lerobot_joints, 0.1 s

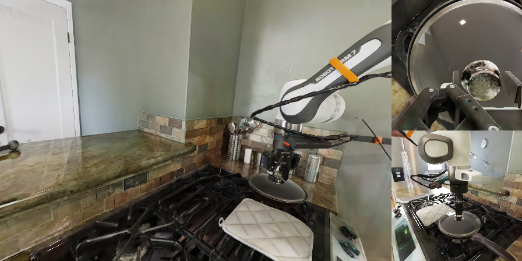R joints -13 -11 -18 -144 -4 135 9, 388 -230 137, 0 1 -100, 61 80 0, 58. Camera 289 409 407, 61 -77 -20, -77 -63 7
{"j1.pos": -13.0, "j2.pos": -10.7, "j3.pos": -18.0, "j4.pos": -143.8, "j5.pos": -4.1, "j6.pos": 135.1, "j7.pos": 8.5, "grip.pos": 66}

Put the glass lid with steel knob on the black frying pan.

{"j1.pos": -13.1, "j2.pos": -12.3, "j3.pos": -17.4, "j4.pos": -143.4, "j5.pos": -4.9, "j6.pos": 133.4, "j7.pos": 9.3, "grip.pos": 100}
